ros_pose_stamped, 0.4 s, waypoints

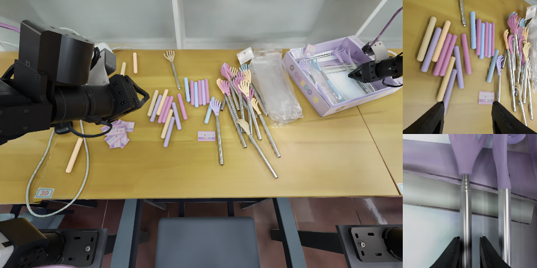R 545 -523 20, 55 20 -81, 33 -94 -1, 16. L 306 203 183, 58 -38 -72, 9 -86 51, 40. Camera 43 60 530, 45 -1 -89, -1 -100 1
right_pose: {position: {x: 0.5445, y: -0.5229, z: 0.0196}, orientation: {x: -0.939, y: -0.159, z: -0.301, w: 0.057}}
right_gripper: {position: 0.0160}
left_pose: {position: {x: 0.3064, y: 0.2033, z: 0.1826}, orientation: {x: 0.921, y: 0.120, z: 0.283, w: 0.241}}
left_gripper: {position: 0.0405}

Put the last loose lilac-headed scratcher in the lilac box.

right_pose: {position: {x: 0.5350, y: -0.4992, z: 0.0953}, orientation: {x: -0.925, y: -0.158, z: -0.345, w: 0.028}}
right_gripper: {position: 0.0151}
left_gripper: {position: 0.0396}
